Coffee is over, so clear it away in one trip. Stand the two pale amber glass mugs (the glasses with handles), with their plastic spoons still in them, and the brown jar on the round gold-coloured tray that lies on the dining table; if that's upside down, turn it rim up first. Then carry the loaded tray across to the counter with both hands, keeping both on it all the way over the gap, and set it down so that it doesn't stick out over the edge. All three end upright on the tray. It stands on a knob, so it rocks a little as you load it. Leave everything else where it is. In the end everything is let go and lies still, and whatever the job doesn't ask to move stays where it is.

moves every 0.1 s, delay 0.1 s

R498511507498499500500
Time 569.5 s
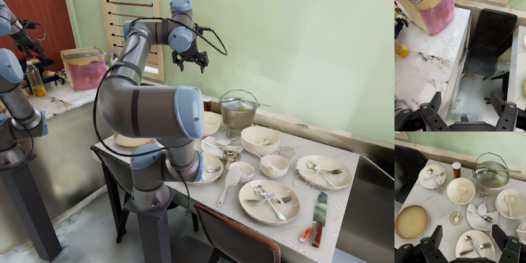C529 R495583530513587547596501471088 L286588603516588544595498469087

R491540525492498500500
R480582545484496499500
R468620552477495497500
R461643543473493495500
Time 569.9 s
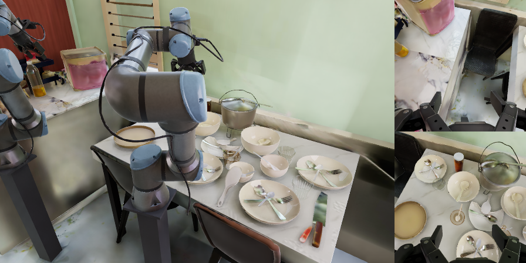C529 R491602540513592536597497474088 L286588603516588544595498469087

R473596522482495496500
R474595509483495495500
R475595498483495494500
R472613490479494493500
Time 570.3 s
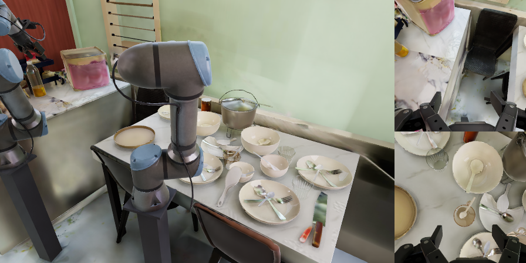C529 R481641548517598512597485483088 L286588603516588544595498469087

R484571488487495495500
R493532493494498497500
R497508499
hold
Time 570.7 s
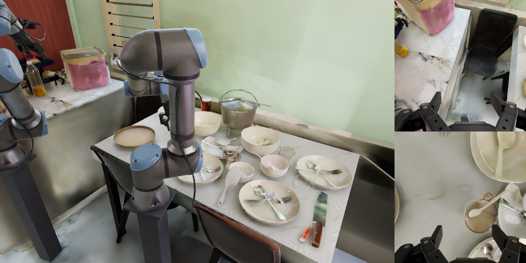C529 R475666545522597498597477490088 L286588603516588544595498469087

hold
hold
R501505500500499500460
R502511499500499500460
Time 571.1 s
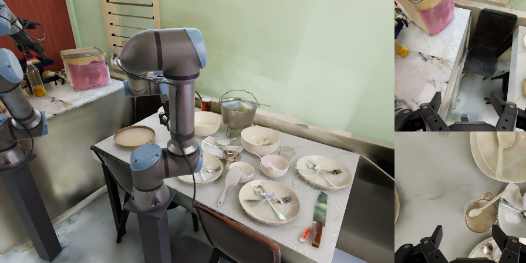C529 R475666545523597498597477490087 L286588603516588544595498469087

R504516499500500500460
R505516498500501500460
R506516499500501500474
R505516498500500500480
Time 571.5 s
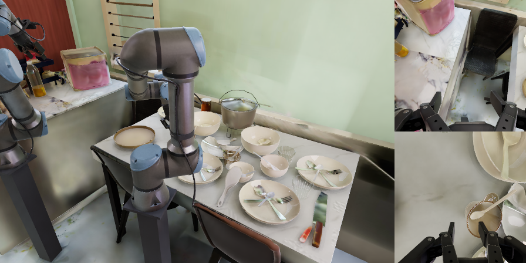C529 R476671545523597498597477491040 L286588603516588544595498469087

R505516499500500500493
R505515498
R505510499
R504509499
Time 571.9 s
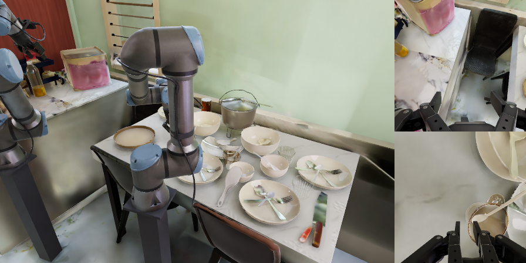C529 R477676545523597498597477491027 L286588603516588544595498469087

R504509499
R504508499
R503503499500501500474
R502500499500501500474
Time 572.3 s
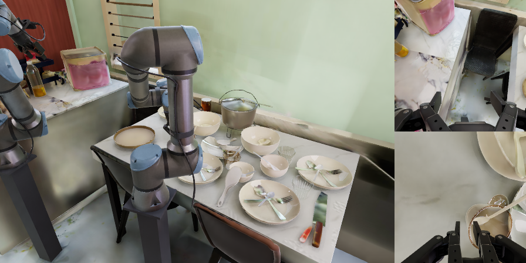C529 R477679545523597498597477491026 L286588603516588544595498469087

R502500499500500500476
R502500500500500500493
R502500500500500500495
R502500500500501500495
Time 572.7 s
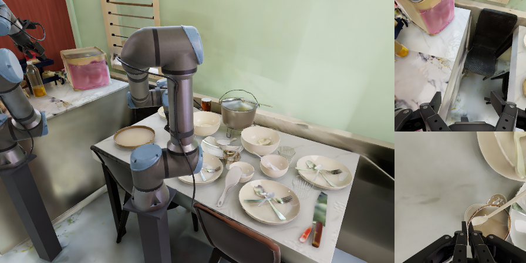C529 R477679545523597498597477491005 L286588603516588544595498469087

R502500499500501500495
hold
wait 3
R501494499
R500488500
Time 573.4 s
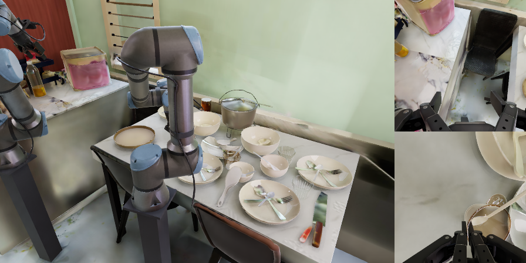C529 R478679544523597498597477491005 L286588603516588544595498469087

R500483501
R500483502
R500484501
R500484501
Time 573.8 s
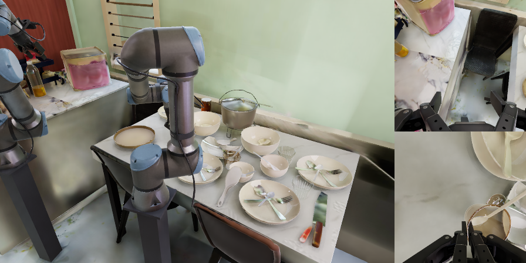C529 R478673544523597497597477490005 L286588603516588544595498469087

R500489501
R500494501
hold
hold
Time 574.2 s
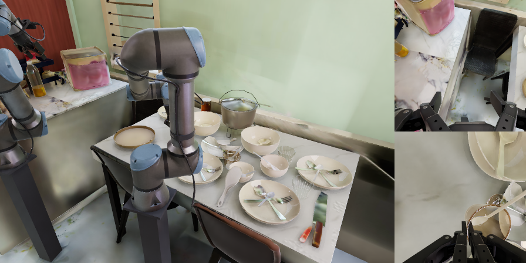C529 R478670544523597498597477490005 L286588603516588544595498469087

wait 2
R487498511500495500495
R452494536500482501495
R401491562500465501495
R355490571500453500495
R395494544500467500495
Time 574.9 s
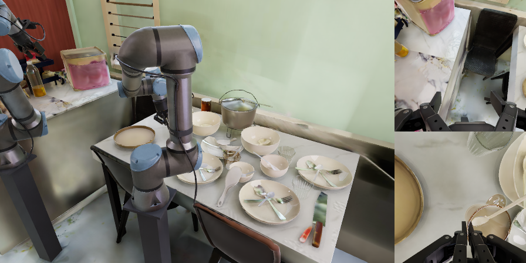C529 R456668559522598504596478517005 L286588603516588544595498469087

R389496531500468500495
R391498519500469500495
R384498517500468499495
R444500504500485499495
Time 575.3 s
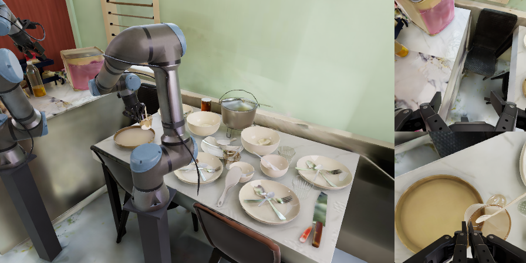C529 R414666571518598513580478556005 L286588603516588544595498469087

R485501500500496500495
R498501499
R498501499
hold
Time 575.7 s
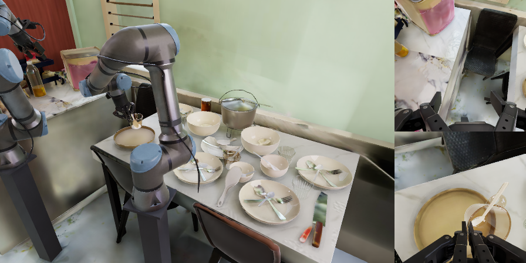C529 R405666572517598514575478562005 L286588603516588544595498469087

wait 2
R499505499
R499510499
R500515499
R500516499
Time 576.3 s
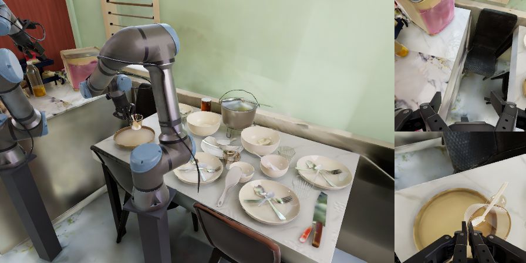C529 R405668572517598514575478562005 L286588603516588544595498469087

R500515499
R499514499
R499512500
R499510500
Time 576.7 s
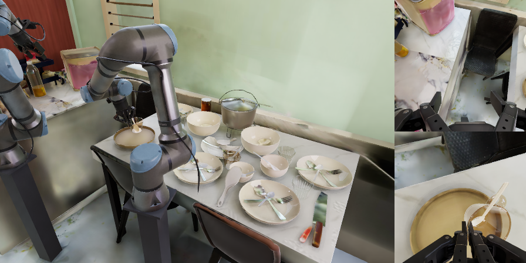C529 R405673572517598514575478562005 L286588603516588544595498469087

R500506500
R500503499
R500502499500500499517
R500501500500500499517
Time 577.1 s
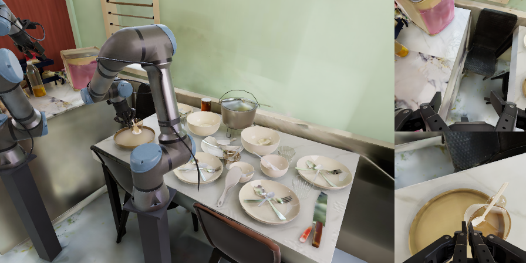C529 R405674572517598514575478562005 L286588603516588544595498469087

R500501500500500499517
R500501499499500500505
hold
hold
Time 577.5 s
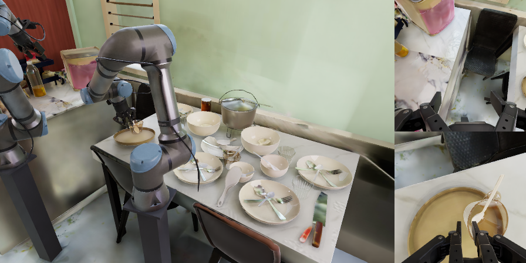C529 R405674572517597514575478562022 L286588603516588544595498469087

hold
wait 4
R500496500
R499491499
R498486499
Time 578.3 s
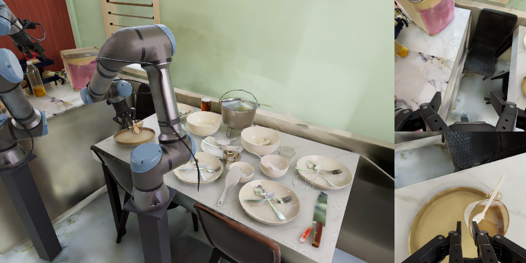C529 R405674571517598514575478562022 L286588603516588544595498469087

R497485498
R496485498
R495485497
R495485498
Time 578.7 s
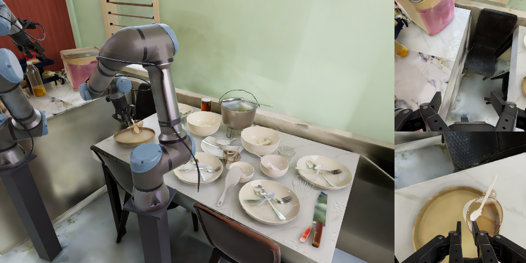C529 R405669571518597514575478562022 L286588603516588544595498469087

R495485497
R496490498
R497495499
R498499500
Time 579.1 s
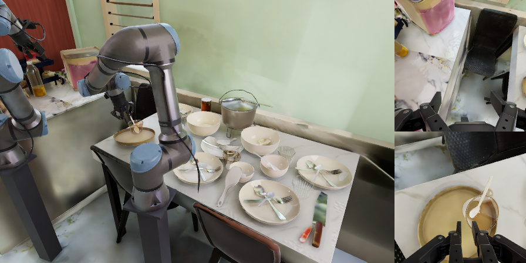C529 R404665570518597514575478562022 L286588603516588544595498469087

R498499499
R498499499
R498499499
R498499499
R498499499
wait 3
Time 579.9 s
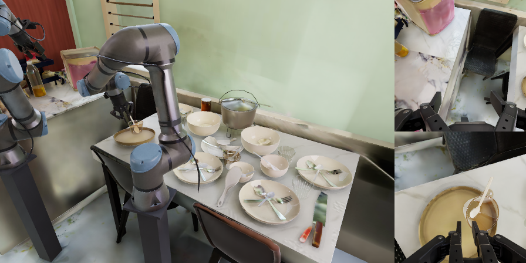C529 R403665570517598514575478562022 L286588603516588544595498469087

hold
R506500501500501500500
R523499503500504500500
R549498506500509500500
R577497506501514500500
R598497502501518500500
R614496493500521500500
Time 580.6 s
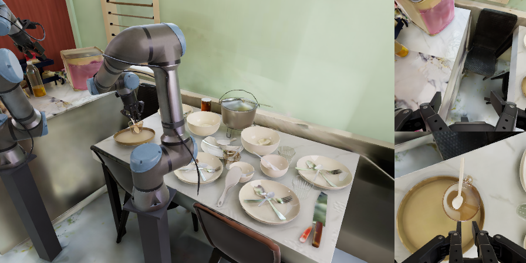C529 R422664571519597512582478553022 L286588603516588544595498469087

R625496482500524500500
R630497467500525500500
R631499453500527500500
R626500440500527500500
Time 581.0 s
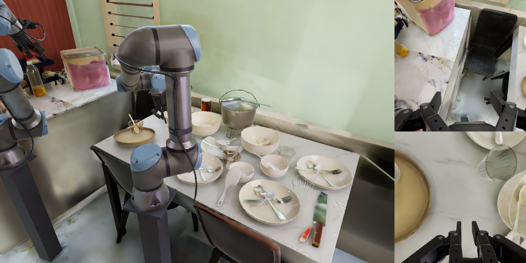C529 R466663563522597506594478527022 L286588603516588544595498469087

R616501429500528500500
R603502421500527500500
R587502417500525500500
R571503418500523500500
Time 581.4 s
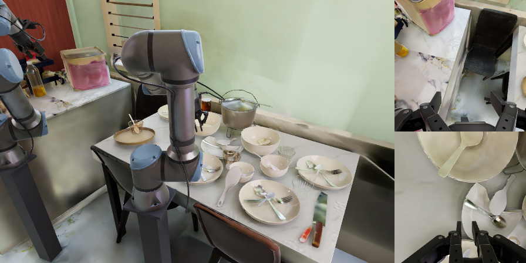C529 R507663537522597499597478494022 L286588603516588544595498469087

R556504424500520500500
R542504435500517500500
R529503449500513500500
R516502468500508500500
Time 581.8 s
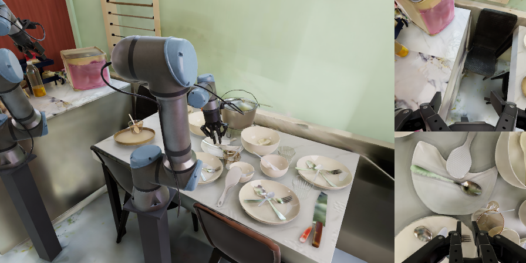C529 R526665511521597493593478471022 L286588603516588544595498469087

R508501485500504500500
R503500496
R502500499
hold
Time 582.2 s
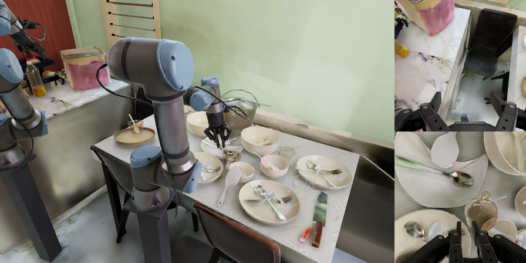C529 R529665506521598492591478466022 L286588603516588544595498469087

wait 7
R501505499
R502511498
R503516497
R503517497
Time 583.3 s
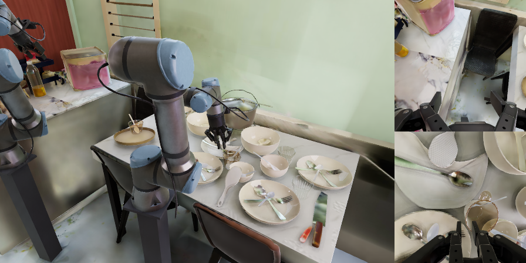C529 R529667505521598492591478466022 L286588603516588544595498469087

R503516497
R503516497
R503516497
R503517498
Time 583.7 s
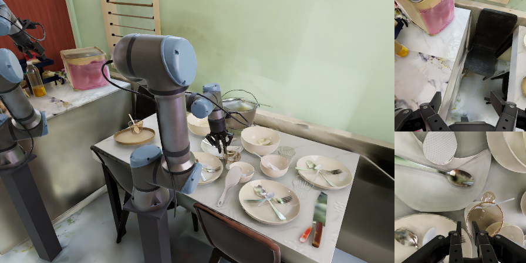C529 R530673505521598493591478466022 L286588603516588544595498469087

R503515498
R503513498
R502507498500500500478
R500504499500500500478
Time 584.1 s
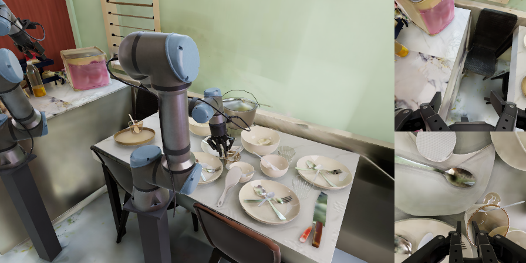C529 R532678504521598493591478466022 L286588603516588544595498469087

R499501499500500500479
R499501499499500500495
R499501499499500500495
R499501499499500500495
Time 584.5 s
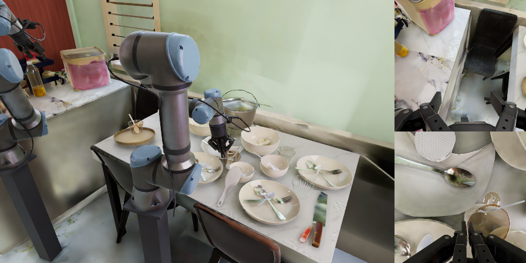C529 R532678504521597492591478465006 L286588603516588544595498469087

hold
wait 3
R499495500
R499490500
R499485500
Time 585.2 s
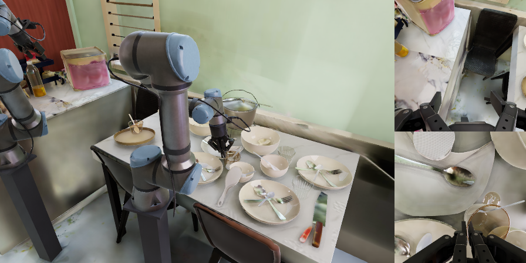C529 R532678504521597492591477465006 L286588603516588544595498469087

R500484501
R500484501
R500484502
R500484502
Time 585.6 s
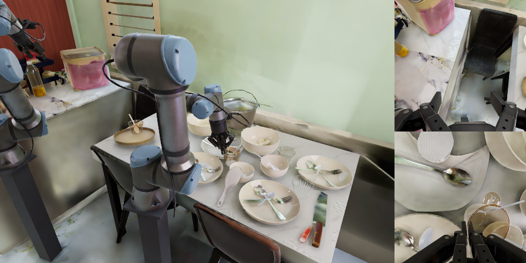C529 R532672504521597491591477466006 L286588603516588544595498469087

R500484502
R500484501
R499484501
R500484501
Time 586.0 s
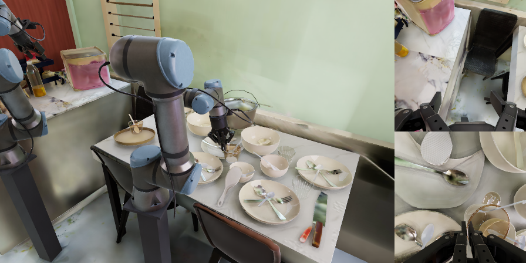C529 R532667504521597491591477466006 L286588603516588544595498469087

R500484502
R500484502
R500484501
R500489501
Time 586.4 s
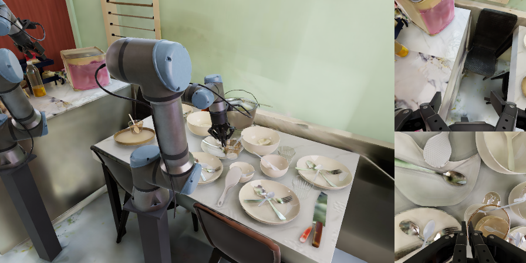C529 R532662504521597491591477466006 L286588603516588544595498469087

R500494501
hold
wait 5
R498500504500498500495
R492500513500494500495
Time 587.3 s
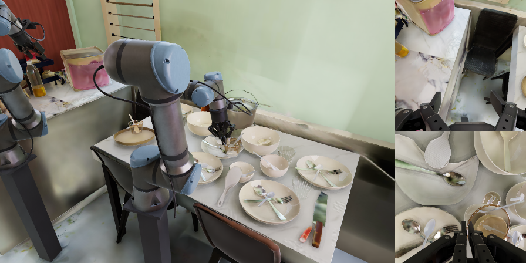C529 R532660504521597492591477466006 L286588603516588544595498469087

R483499526500488500495
R472498540500483500495
R461497551500477500495
R450497559500472501495
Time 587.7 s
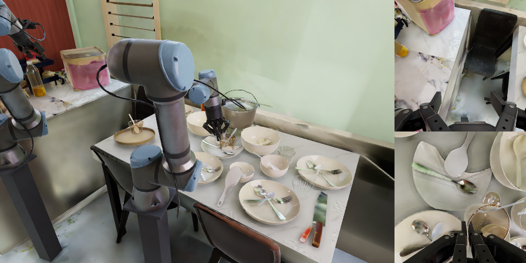C529 R525659514522597495596478481006 L286588603516588544595498469087

R437496563500468501495
R425496563500465501495
R412495560501463500495
R402495555501460500495
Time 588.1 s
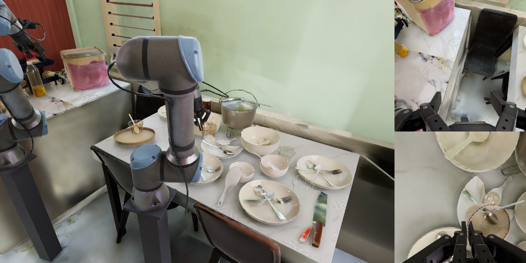C529 R501657537521598504596478520006 L286588603516588544595498469087

R393495547500460500495
R388496537500459500495
R385496525500460500495
R386496513500461500495
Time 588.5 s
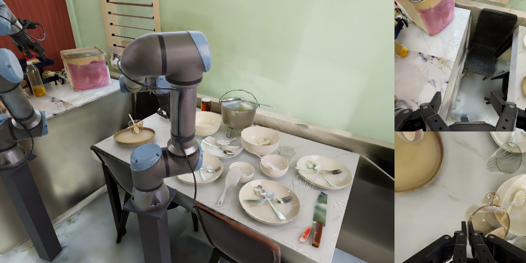C529 R462656553516598514573478565006 L286588603516588544595498469087

R389495503500463500495
R396496494500465500495
R407496487501469500495
R420497483501473499495
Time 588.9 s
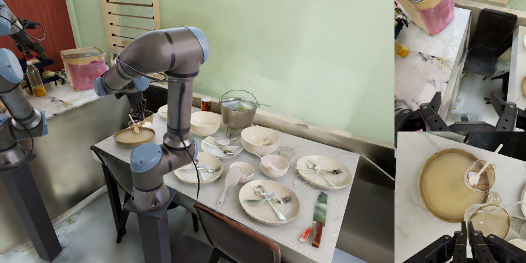C529 R423654554508598520536478591006 L286588603516588544595498469087

R435498482501478500495
R452499485500484500495
R471500490500490500495
R487500496500496500495
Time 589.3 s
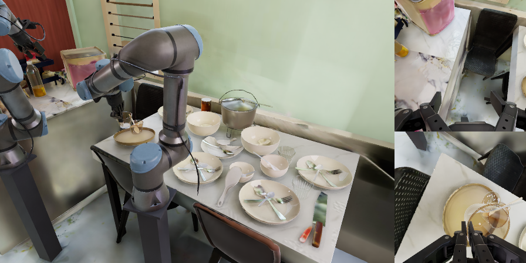C529 R400653548502597522512477597006 L286588603516588544595498469087

R497501499
hold
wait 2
R501506500
R502512499
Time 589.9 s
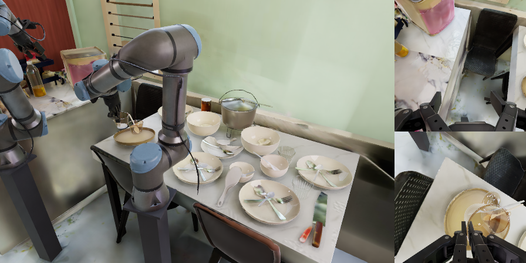C529 R398653547502597523509477597006 L286588603516588544595498469087

R502516499
R501516499
R501516500
R501516500
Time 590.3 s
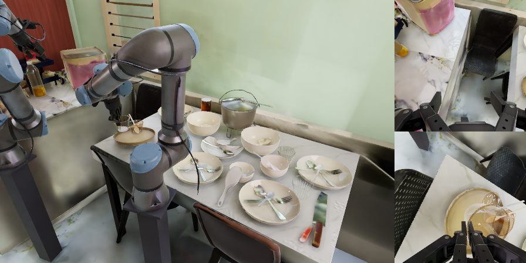C529 R398658547502597523510477597006 L286588603516588544595498469087

R501516500
R501516500
R501516500
R500516500
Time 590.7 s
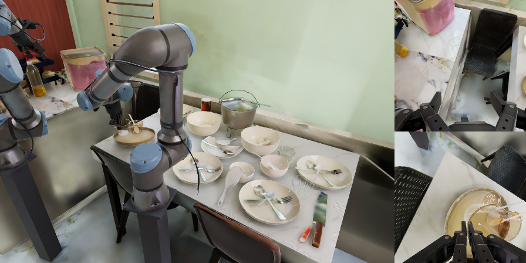C529 R399664547502597523510477597006 L286588603516588544595498469087

R500516500
R501517500
R501516500
R501515500
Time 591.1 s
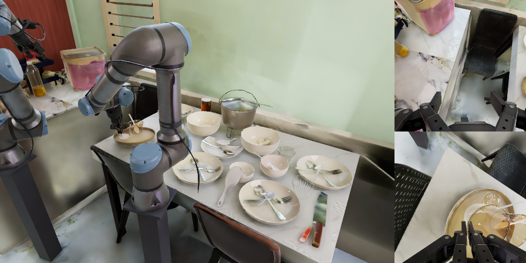C529 R399670547502597523510477597006 L286588603516588544595498469087

R500511500
R501510500
R501505500
R501503500
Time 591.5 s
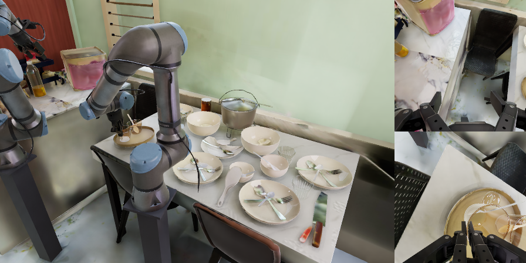C529 R398674547502597523510477597006 L286588603516588544595498469087

R501500500500500499517
R501500500500500499517
R501500500500500499517
hold
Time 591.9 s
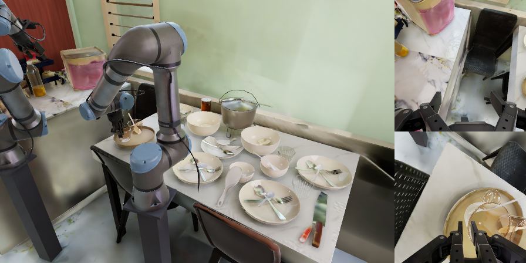C529 R399674547502597523510477597020 L286588603516588544595498469087

hold
hold
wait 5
R499496499
R499491498
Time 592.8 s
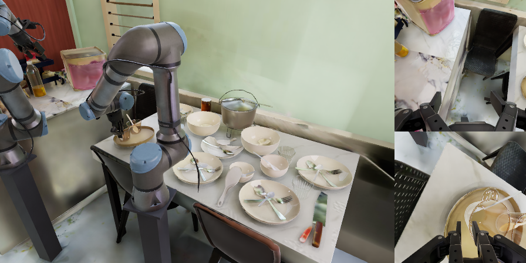C529 R399674547503597523509477597023 L286588603516588544595498469087

R499486497
R500485497
R500486497
R500486497
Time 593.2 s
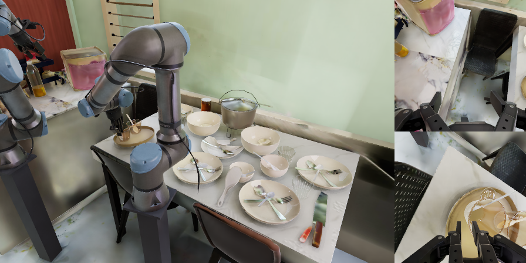C529 R399670546503597523509477597023 L286588603516588544595498469087

R499486497
R499485497
R499490498
R500495499
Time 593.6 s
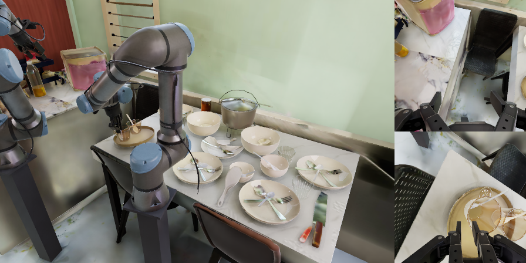C529 R398665545503597523509477597023 L286588603516588544595498469087

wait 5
R500499503499501501500
R502496512499504501500
R505492526498509501500
R510488540498514501500
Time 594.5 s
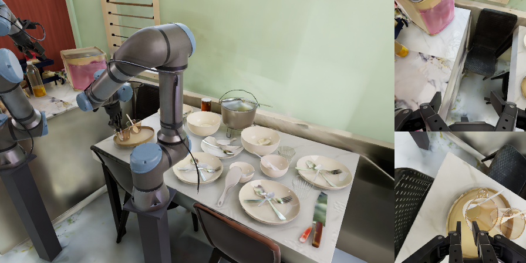C529 R398663547502598522512478597023 L286588603516588544595498469087

R515485553497519501500
R523483564497522502500
R533483574496525502500
R545483581496528502500
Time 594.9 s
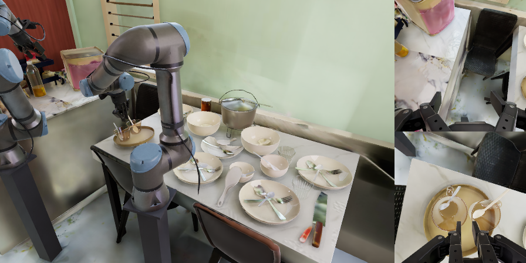C529 R404658567505598518534482592023 L286588603516588544595498469087

R558484586496530503500
R573485587496532503500
R586488584496532504500
R599491578496533503500
